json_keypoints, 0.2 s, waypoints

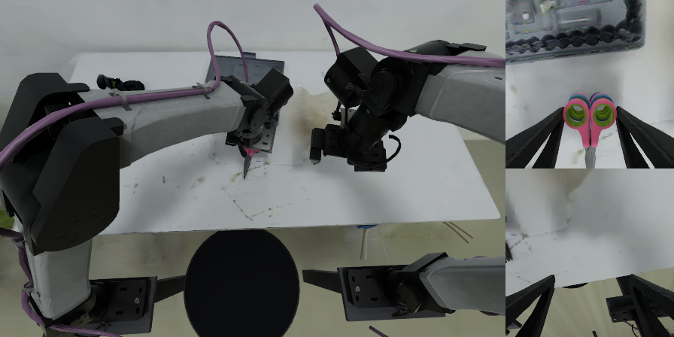R 252 -200 119, -1 0 -100, -23 -97 0, 89. L 361 -20 39, 31 -6 -95, -24 -97 -1, 62. Camera 57 0 548, 40 -3 -92, -4 -100 2
{"right": {"points": [252.9, -199.6, 238.8, 264.3, -146.7, 118.6, 239.8, -252.7, 118.9]}, "left": {"points": [323.6, -12.7, 153.2, 351.4, -60.2, 38.9, 370.9, 19.7, 40.0]}}

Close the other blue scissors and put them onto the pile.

{"right": {"points": [253.0, -199.6, 238.7, 264.2, -146.4, 118.5, 239.5, -253.1, 118.9]}, "left": {"points": [323.8, -13.8, 151.0, 357.3, -42.1, 37.5, 367.0, -2.8, 37.8]}}
